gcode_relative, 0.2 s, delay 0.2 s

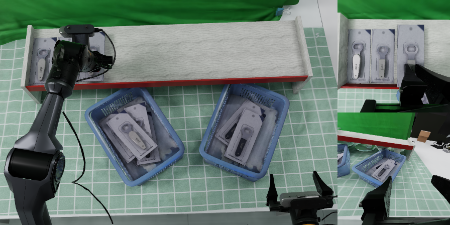R 174 -309 140, 92 -4 -39, 3 -99 16, 100. L 510 225 145, 39 2 -92, 2 -100 -1, 20. Camera 28 11 1024, 35 -1 -94, -2 -100 0

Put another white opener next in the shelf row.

T2 G91 G1 X0.0 Y0.5 Z0.3 A0.0 B0.0 C0.0 S14.7
